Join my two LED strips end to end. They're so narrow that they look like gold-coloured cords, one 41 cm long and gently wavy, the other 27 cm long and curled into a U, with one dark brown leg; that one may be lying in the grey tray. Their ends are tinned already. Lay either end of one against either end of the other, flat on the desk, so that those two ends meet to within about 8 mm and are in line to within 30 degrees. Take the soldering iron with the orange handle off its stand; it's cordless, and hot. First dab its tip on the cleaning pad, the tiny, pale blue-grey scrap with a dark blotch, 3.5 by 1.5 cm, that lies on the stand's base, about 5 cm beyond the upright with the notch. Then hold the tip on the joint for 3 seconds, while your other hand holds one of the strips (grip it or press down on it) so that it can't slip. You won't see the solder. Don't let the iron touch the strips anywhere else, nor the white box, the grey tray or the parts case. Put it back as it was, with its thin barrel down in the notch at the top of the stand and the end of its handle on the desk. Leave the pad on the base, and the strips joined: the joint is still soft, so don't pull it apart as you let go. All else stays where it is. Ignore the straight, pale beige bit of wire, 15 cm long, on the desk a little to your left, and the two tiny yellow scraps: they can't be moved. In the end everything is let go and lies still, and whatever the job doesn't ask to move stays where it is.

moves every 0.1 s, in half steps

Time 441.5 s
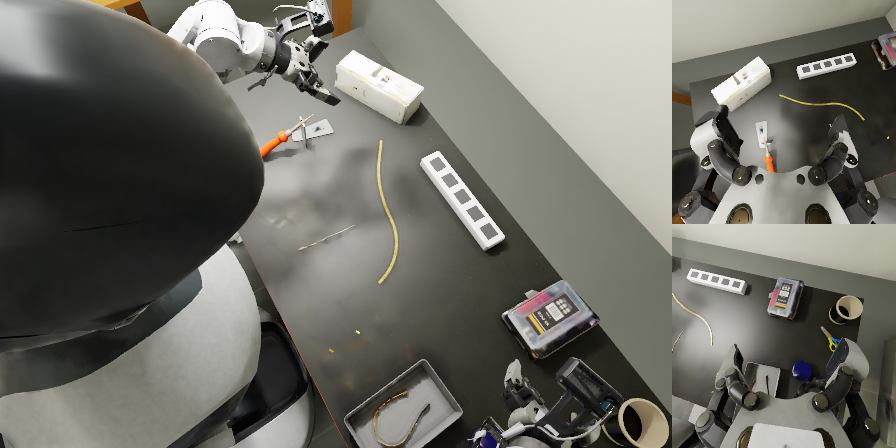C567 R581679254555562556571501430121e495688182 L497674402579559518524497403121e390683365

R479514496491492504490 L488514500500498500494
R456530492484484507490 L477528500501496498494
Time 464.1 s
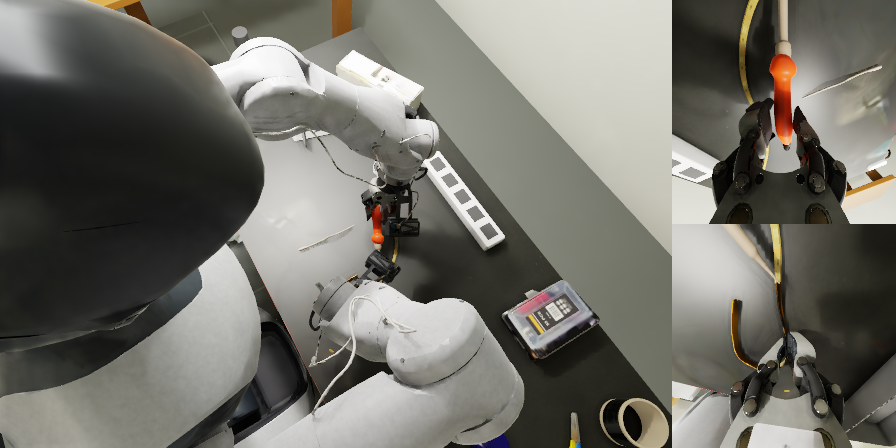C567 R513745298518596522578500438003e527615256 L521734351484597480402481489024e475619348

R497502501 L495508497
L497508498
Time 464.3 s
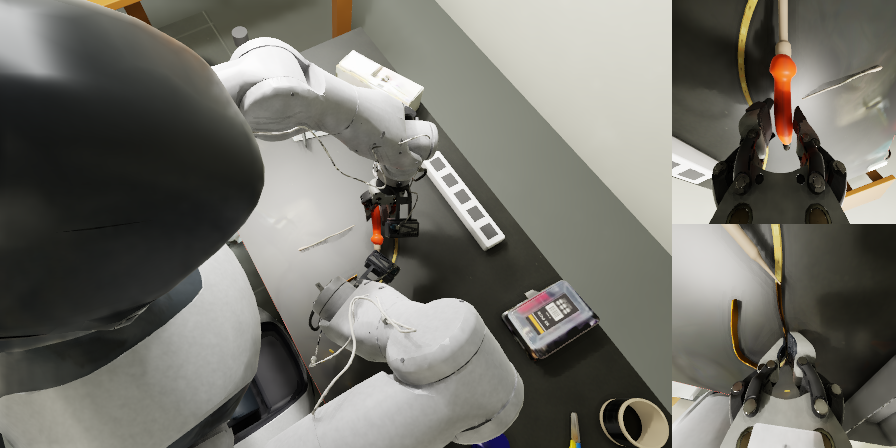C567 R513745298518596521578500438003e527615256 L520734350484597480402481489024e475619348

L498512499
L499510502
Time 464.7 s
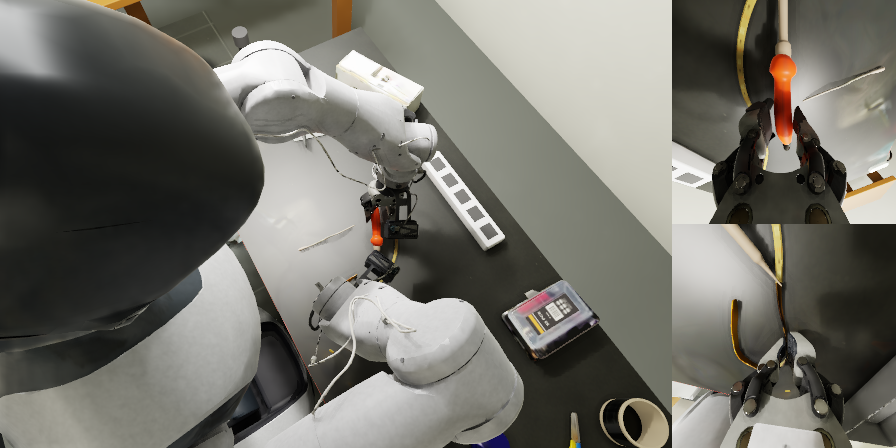C567 R513745298517596521578500438003e527615256 L520736350484596479402481489024e475621348

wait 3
L497502501
L496502500
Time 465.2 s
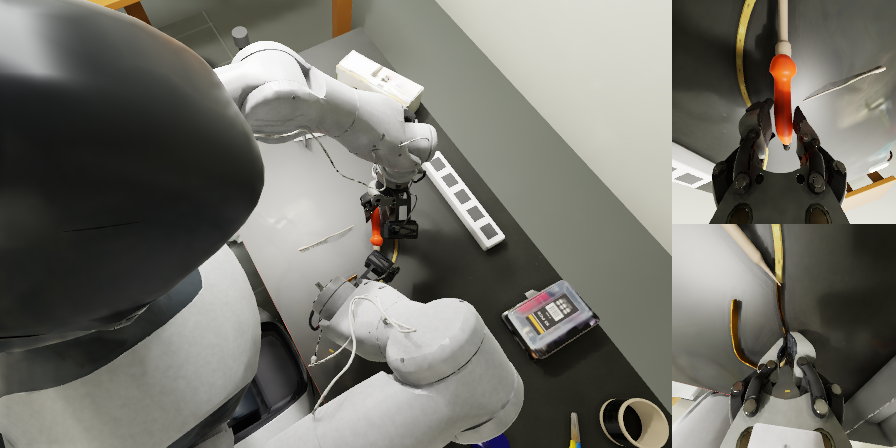C567 R513745298517596521578500438003e527615256 L520736350483596480402481489024e475621348

L496504500
L497504501
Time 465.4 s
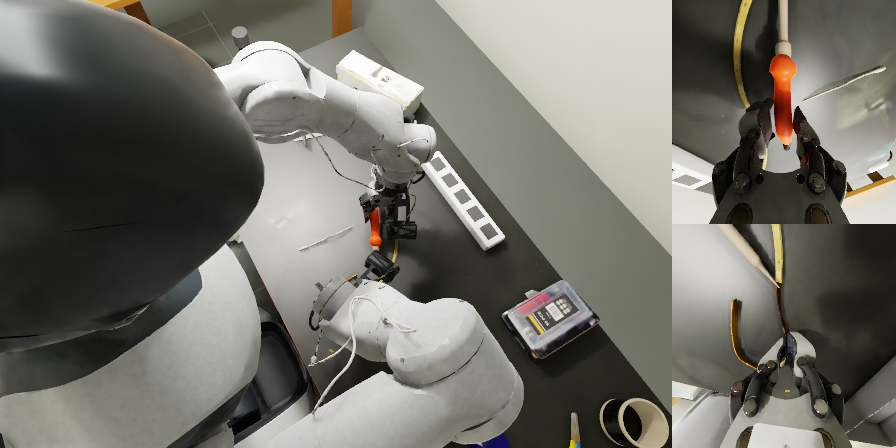C567 R513745298517596521578500438003e527615256 L520736350483596480403481489024e475621348

hold
hold
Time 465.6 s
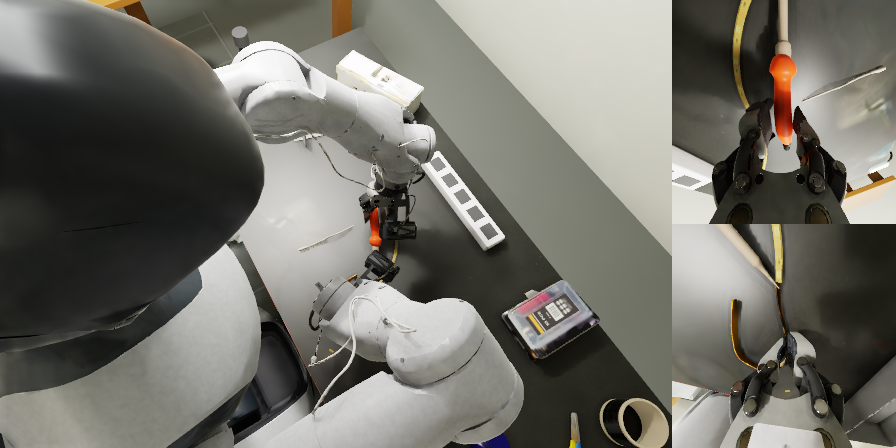C567 R513745298517596521578500438003e527615256 L520736350483596480403481489024e475621348

hold
hold
hold
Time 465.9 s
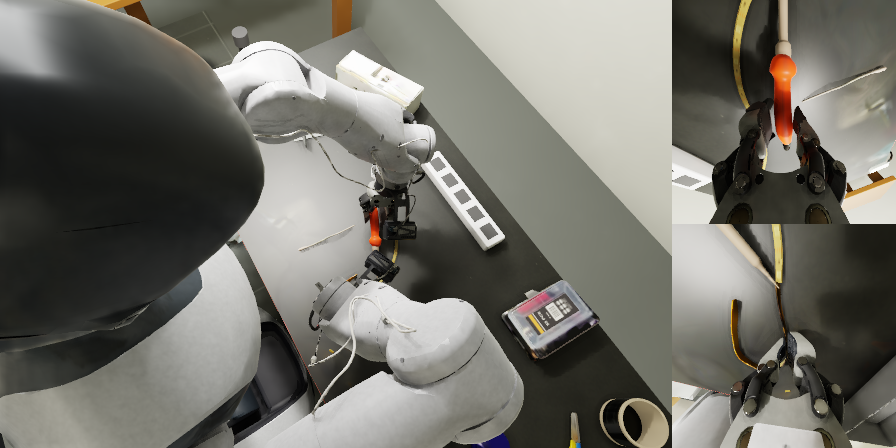C567 R513745298517596521578500438003e527615256 L520736350483596480403481489024e475621348

hold
hold
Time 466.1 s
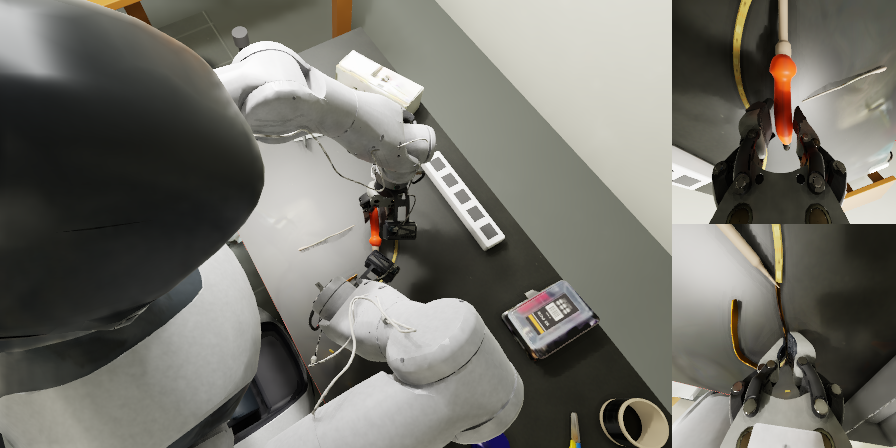C567 R513745298517596521578500438003e527615256 L520736350483596480403481489024e475621348

hold
hold
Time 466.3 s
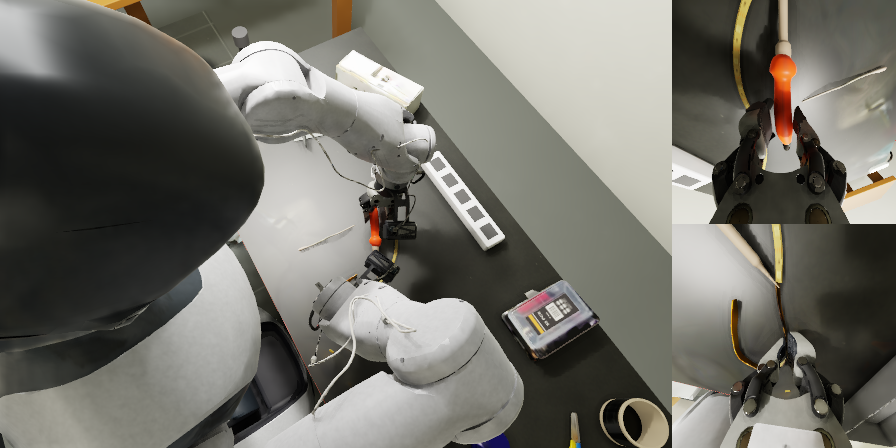C567 R513745298517596521578500438003e527615256 L520737350483596480403481489024e475621348

hold
hold
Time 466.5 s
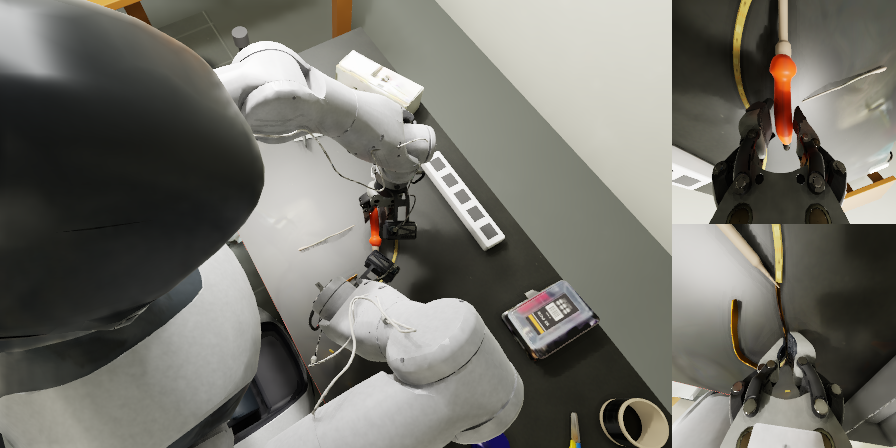C567 R513745298517596521578500438003e527615256 L520737350483596480403481489024e475621348

hold
hold
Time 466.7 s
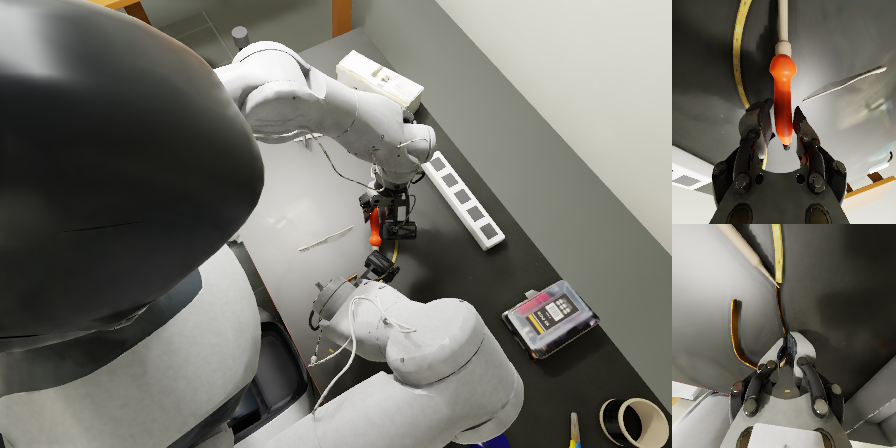C567 R513745298517596521578500438003e527615256 L520737350483596480403481489024e475621348

hold
hold
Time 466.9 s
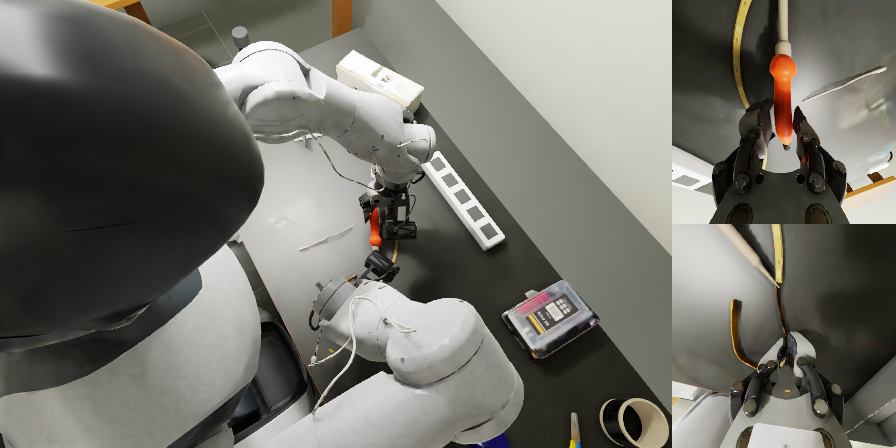C567 R513745298517596521578500438003e527615256 L520737350483596480403481489024e475621348

hold
hold
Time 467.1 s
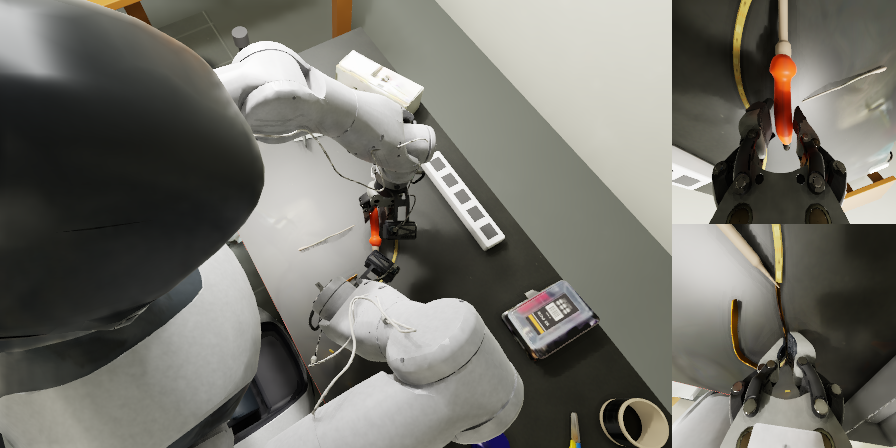C567 R513745298517596521578500438003e527615256 L520737350483596480403481489024e475621348

hold
hold
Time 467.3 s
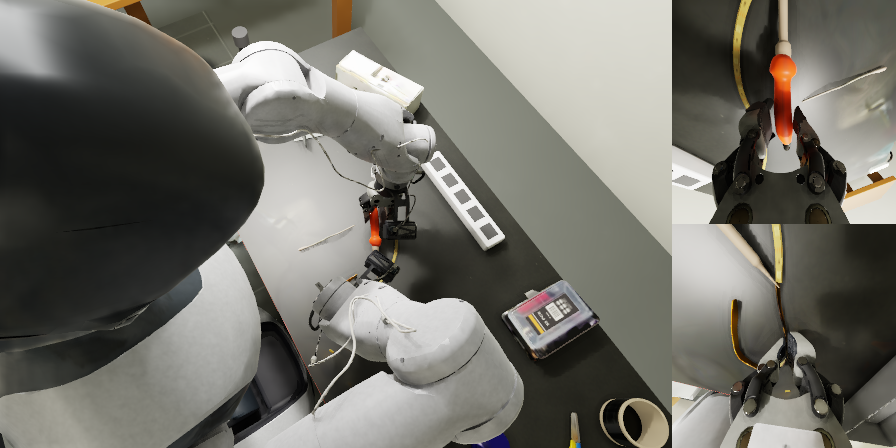C567 R513745298517596521578500438003e527615256 L520737350483596480403481489024e475621348

hold
hold
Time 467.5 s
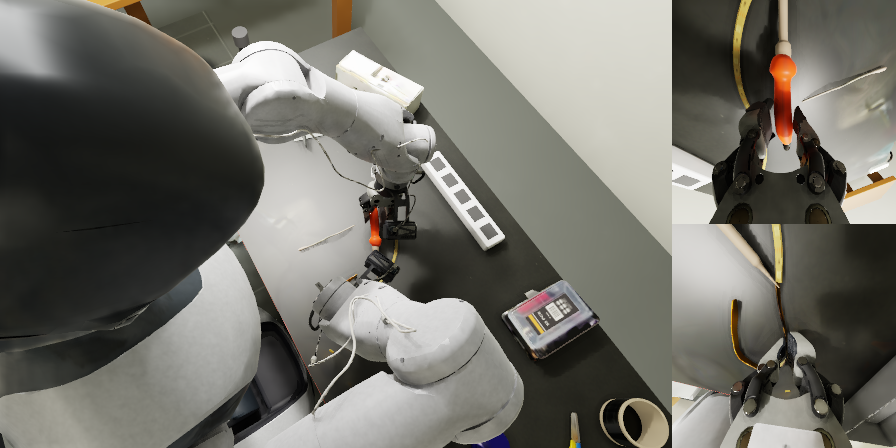C567 R513745298517596521578500438003e527615256 L520737350483596480403481489024e475621348

hold
hold
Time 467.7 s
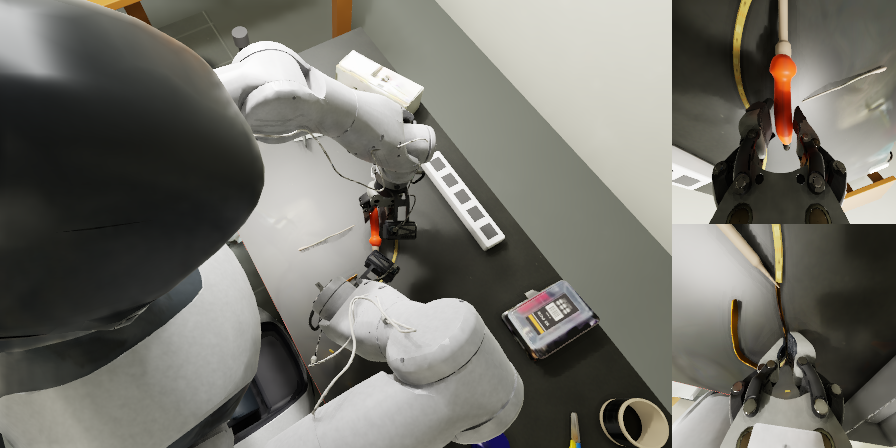C567 R513745298517596521578500438003e527615256 L520737350483596480403481489024e475621348

hold
hold
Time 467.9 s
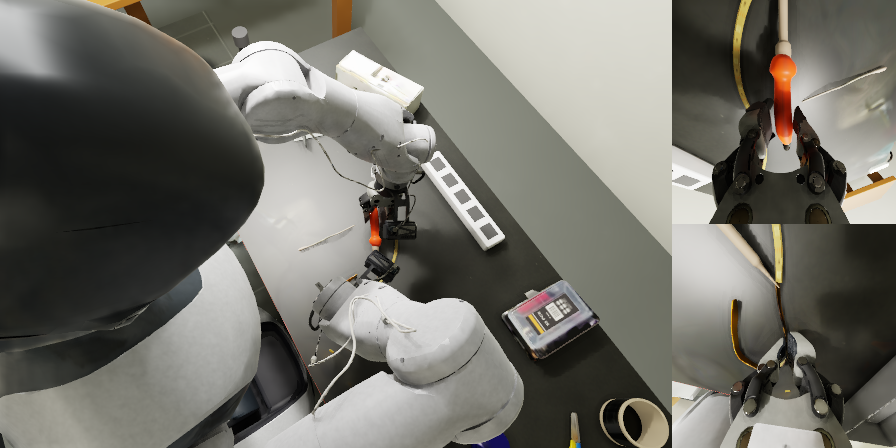C567 R513745298517596521578500438003e527615256 L520737350483596480403481489024e475621348

hold
hold
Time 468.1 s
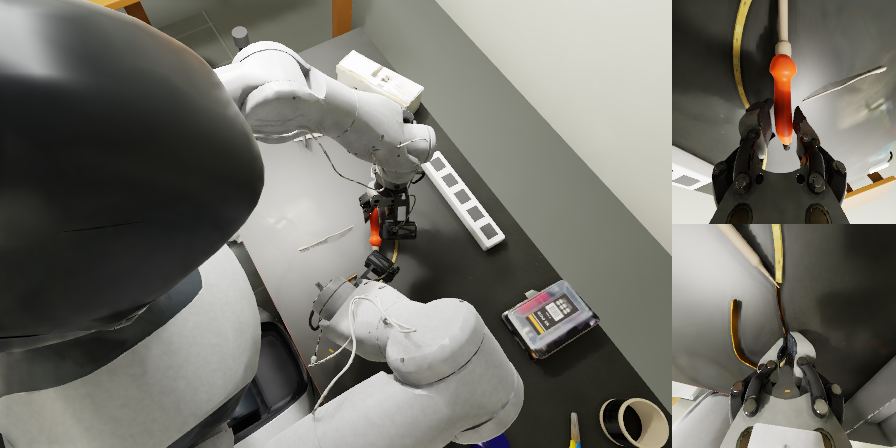C567 R513745298517596521578500438003e527615256 L520737350483596480403481489024e475621348

hold
hold
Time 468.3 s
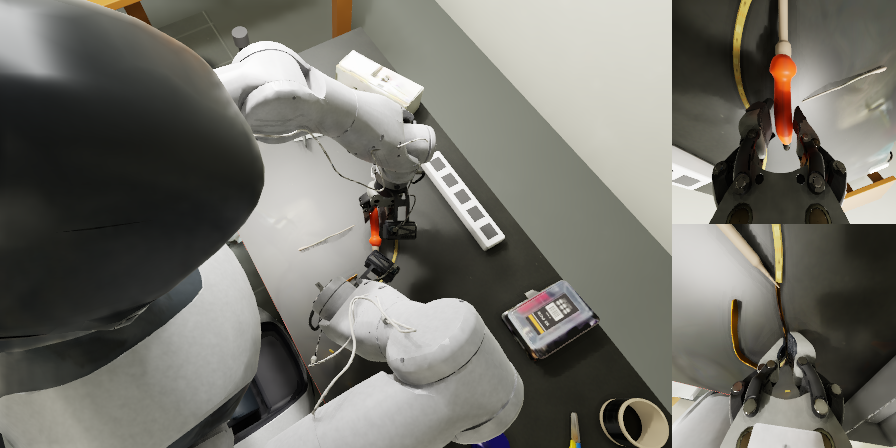C567 R513745298517596521578500438003e527615256 L520737350483596480403481489024e475621348

hold
hold
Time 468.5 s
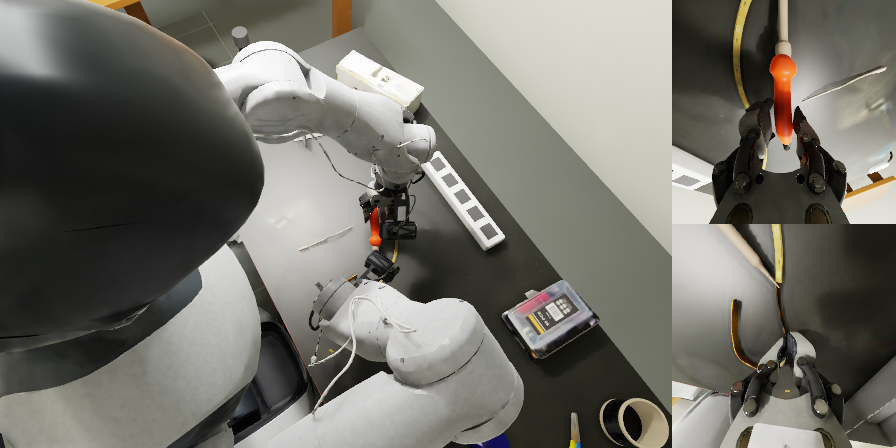C567 R513745298517596521578500438003e527615256 L520737350483596480403481489024e475621348

hold
hold
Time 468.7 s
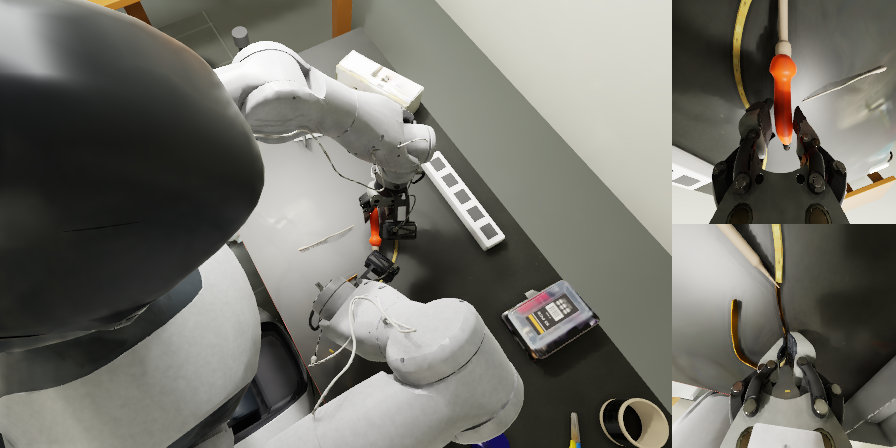C567 R513745298517596521578500438003e527615256 L520737350483596480403481489024e475621348

hold
L501474517498494496490
L501448533496486491490
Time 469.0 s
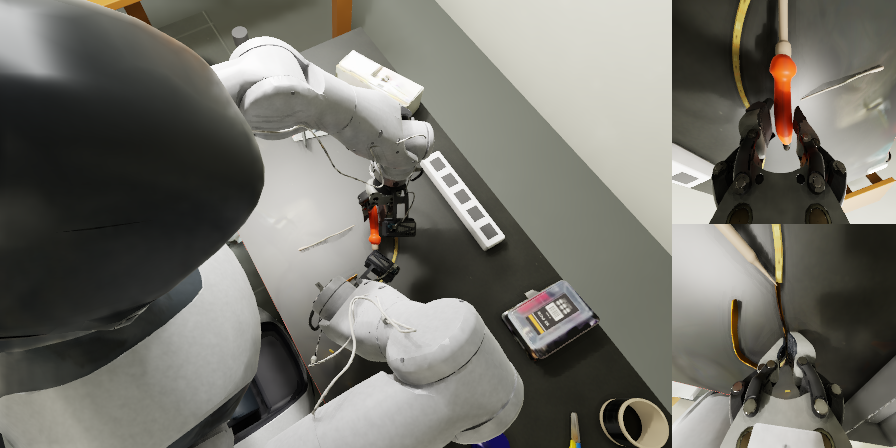C567 R513745298517596521578500438003e527615256 L519734352486596478403482486024e474618349

L490446543497476486490
L472458541495470485490
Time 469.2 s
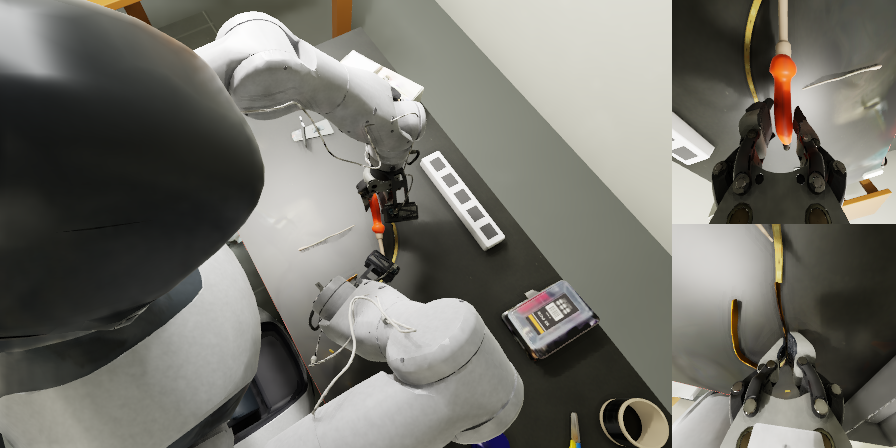C567 R513745298517596521578500438003e527615256 L520730355492597476403487480024e472612352

L451478538495468485490
L446490537494466482490
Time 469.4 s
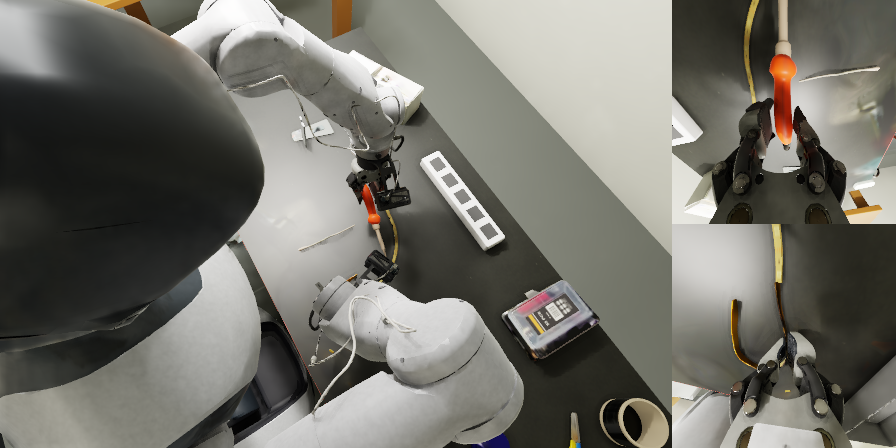C567 R513745298517596521578500438003e527615256 L516728360501597474405492469024e469606356

L441496532493466484490
L440496533493466484490
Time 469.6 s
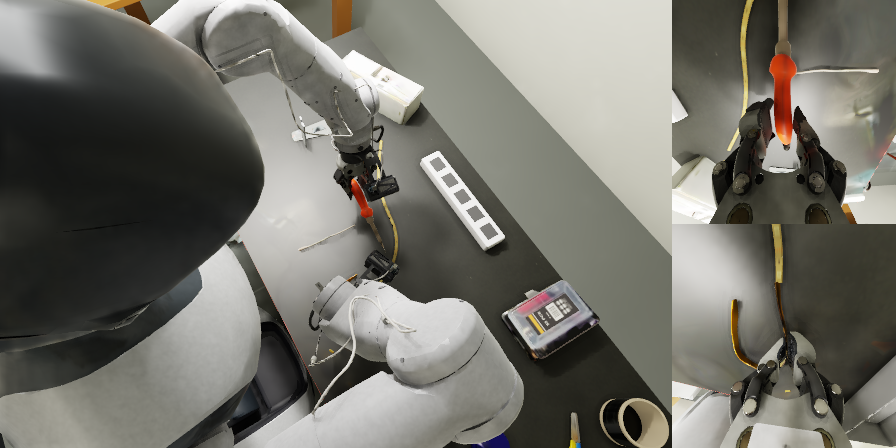C567 R513745298517596521578500438003e527615256 L509728364513595473411499455024e463601361

L443494531493466484490e436470562
L443496531492464483490e431478566
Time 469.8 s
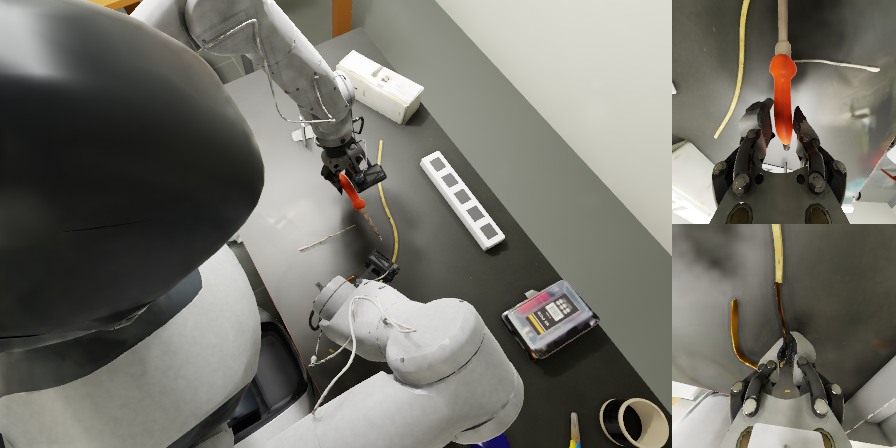C567 R513745298517596521578500438003e527615256 L503727368522594473417503444024e457598367

L447496528490464482490
L443496528492466483490
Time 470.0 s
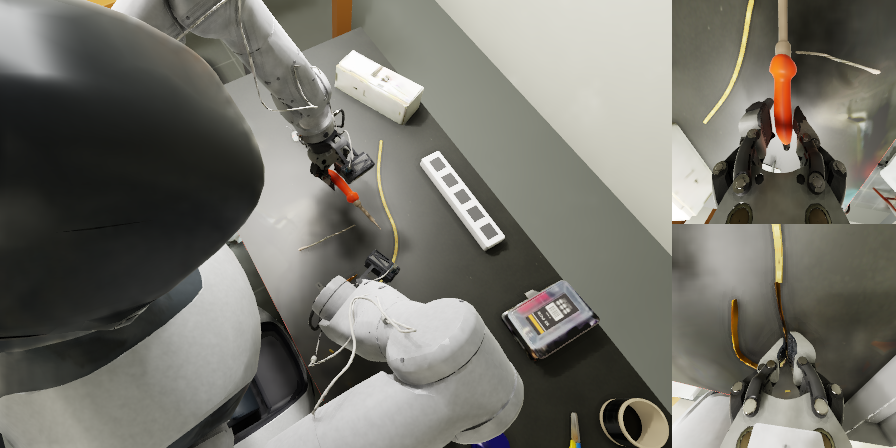C567 R513745298517596521578500438003e527615256 L498727371531591474425507434024e450597373

L443496531492466483490
L444496529492466483490
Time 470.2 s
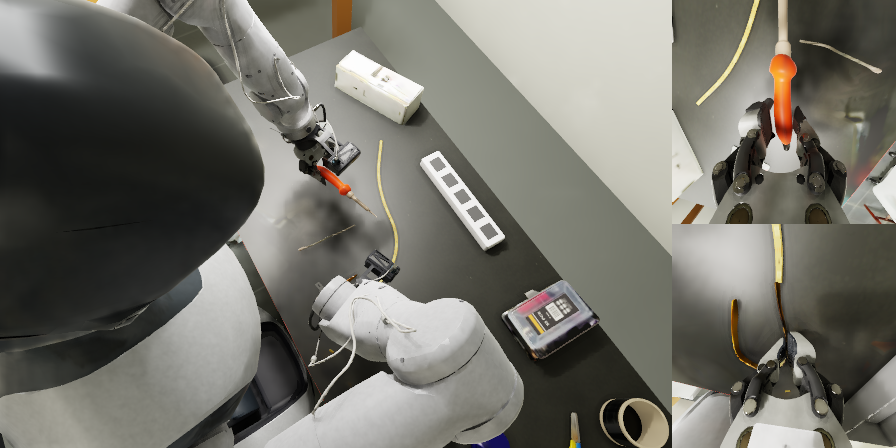C567 R513745298517596521578500438003e527615256 L492727375540588476434510426024e444596377

L446496530493464481490
L444496529493464481490e417508547
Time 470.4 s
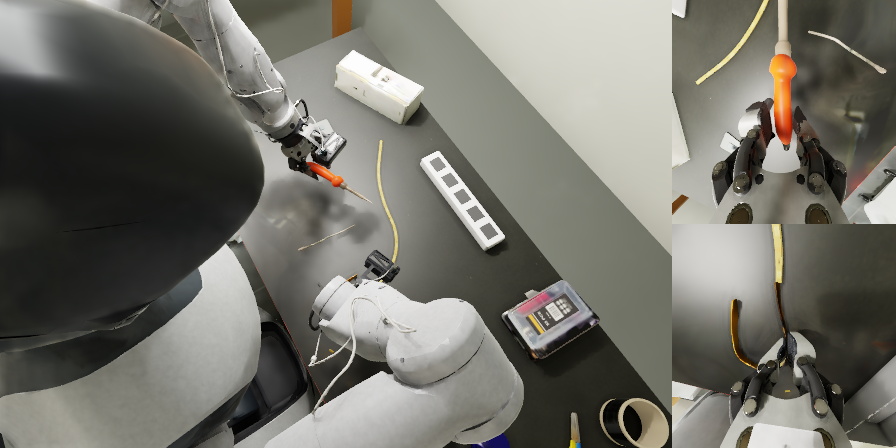C567 R513745298517596521578500438003e527615256 L487727378549585480445512418024e437596381

L444498529492466483490e412514544
L446498530493466481490
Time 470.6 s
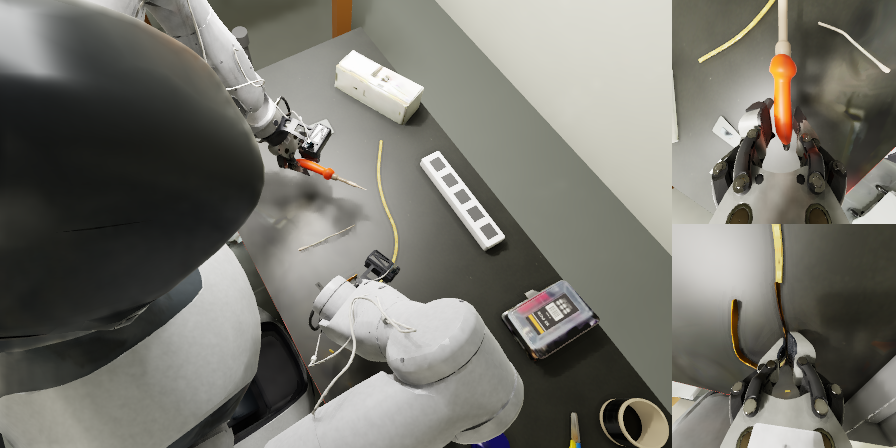C567 R513745298517596521578500438003e527615256 L483727380554582483453513413024e430597385

L448496531493466481490
L446498530493466481490
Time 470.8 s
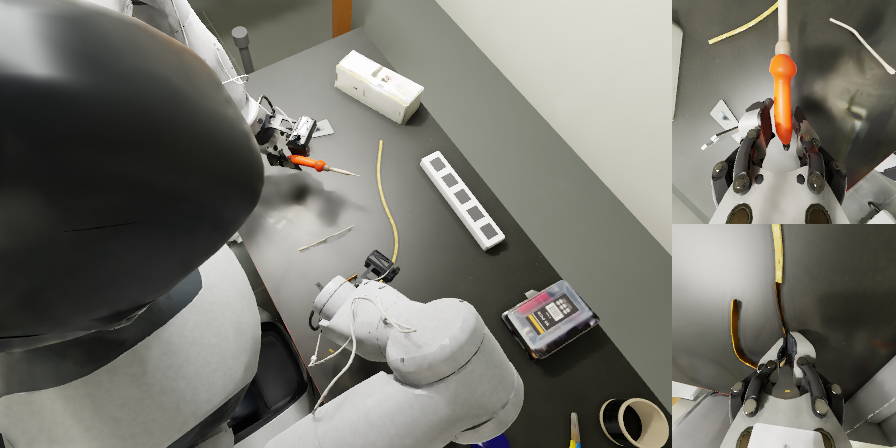C567 R513745298517596521578500438003e527615256 L476726385563577490468514406024e421600389

L447496533493464481490
L445498532493464481490
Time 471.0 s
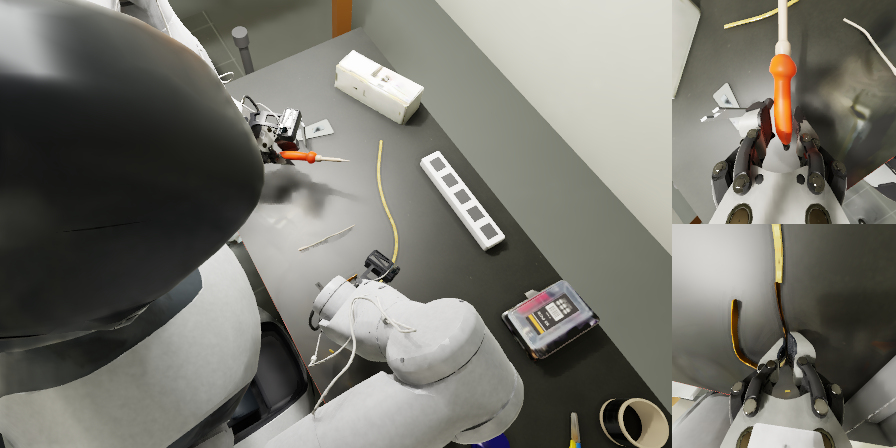C567 R513745298517596521578500438003e527615256 L471726388569572497481514403024e414602391

L447498533493466481490
L448498531493466481490
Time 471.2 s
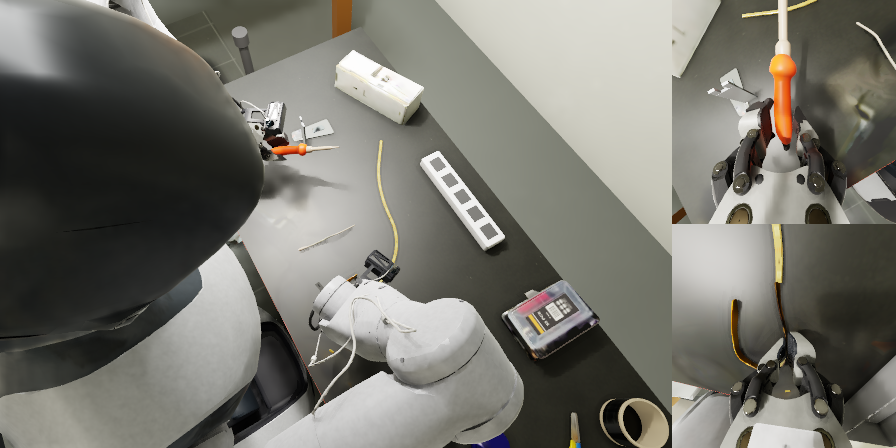C567 R513745298517596521578500438003e527615256 L467726391573569502491512401024e408604392

L447498533493466481490
L447498533493466481490
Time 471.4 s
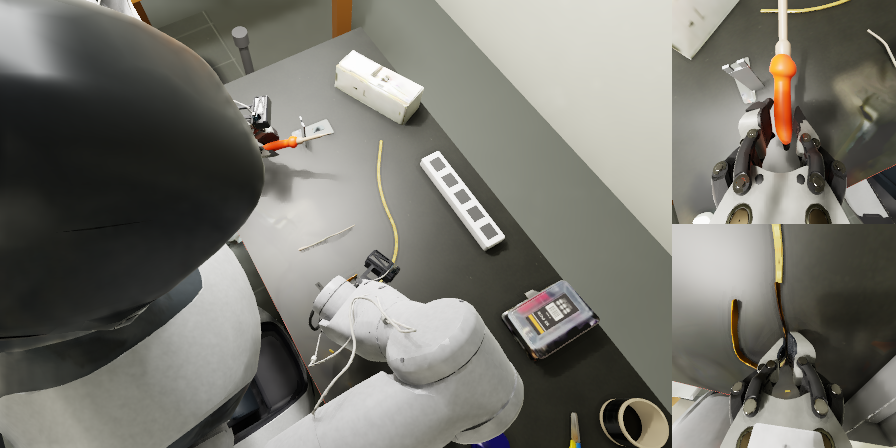C567 R513745298517596521578500438003e527615256 L461726394576564509504510401024e402607392

L450500535494466482490
L456504534494468482490
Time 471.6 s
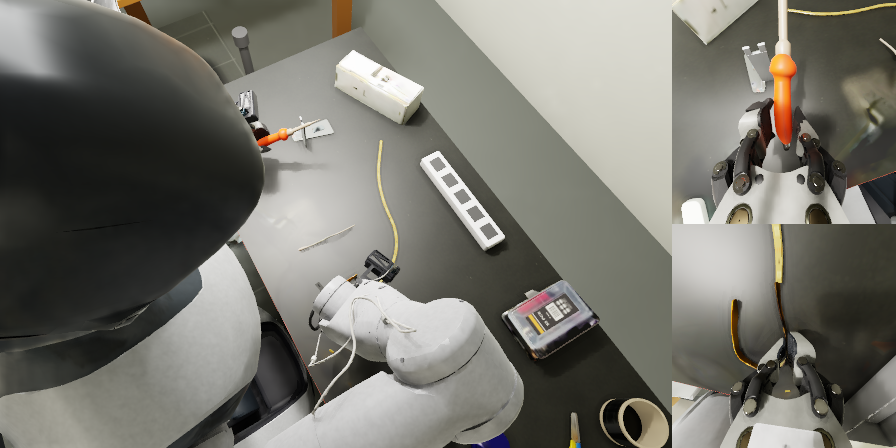C567 R513745298517596521578500438003e527615256 L455726398579558519519506402024e395610392

L476502520497480489490
L494516513498486492490
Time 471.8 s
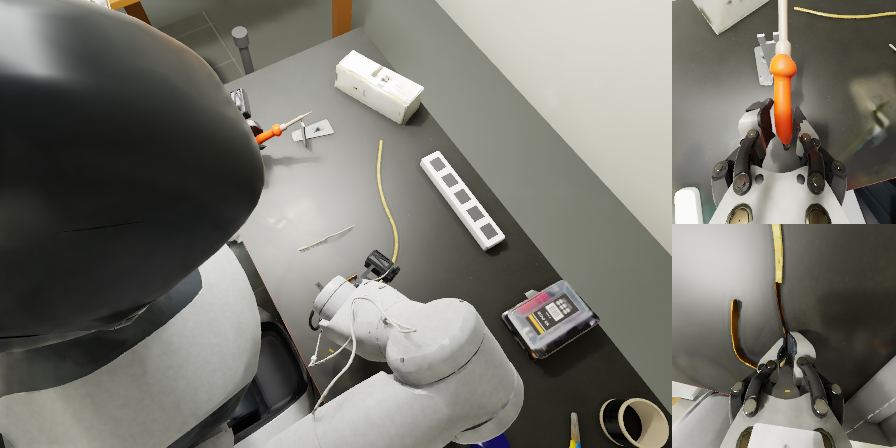C567 R513745298517596521578500438003e527615256 L452727400579556524526505404024e391614392

L509522512497486489490
L503526514496484491490
